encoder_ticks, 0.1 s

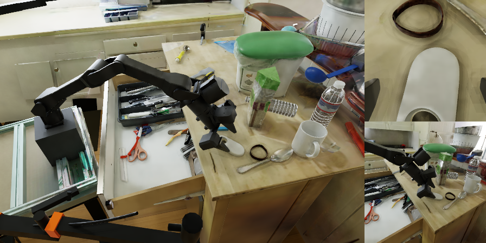R joints -37 150 130 -26 6 14, 518 -416 38, 48 -50 -72, -78 -62 -8, 81. Camera 147 -796 587, 34 66 -68, 89 -46 -1
1625,3758,3530,1749,2120,2203,81

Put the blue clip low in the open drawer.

1634,3694,3486,1719,2106,2168,73
